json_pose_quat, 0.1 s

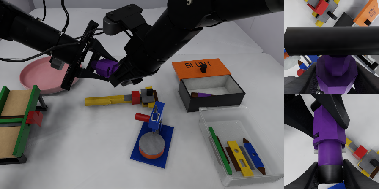R 344 -2 169, 39 45 -80, 75 -67 -1, 29. L 388 49 159, 6 -81 -58, 64 -42 65, 42. Camera -2 -16 427, 74 -4 -67, -5 -100 0
{"right": {"position": [0.344, -0.002, 0.169], "rotation": [0.131, -0.867, -0.387, -0.286], "gripper": 0.029}, "left": {"position": [0.388, 0.049, 0.159], "rotation": [0.438, 0.831, 0.316, -0.131], "gripper": 0.042}}

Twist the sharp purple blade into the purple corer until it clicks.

{"right": {"position": [0.349, 0.003, 0.170], "rotation": [0.141, -0.868, -0.383, -0.282], "gripper": 0.000}, "left": {"position": [0.385, 0.047, 0.159], "rotation": [0.438, 0.832, 0.314, -0.134], "gripper": 0.000}}
